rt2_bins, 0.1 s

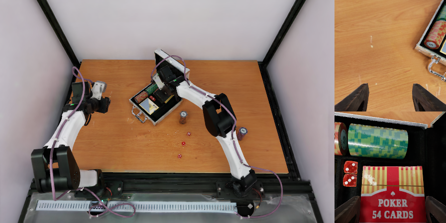R 486 34 58, 48 28 -83, 71 -68 18, 65. L 367 306 153, 68 -15 -72, -23 -97 -2, 46. Camera -178 1 952, 52 1 -85, 0 -100 -1

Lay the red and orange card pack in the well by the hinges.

0 128 132 128 128 127 127 97 128 128 128 128 128 128 123
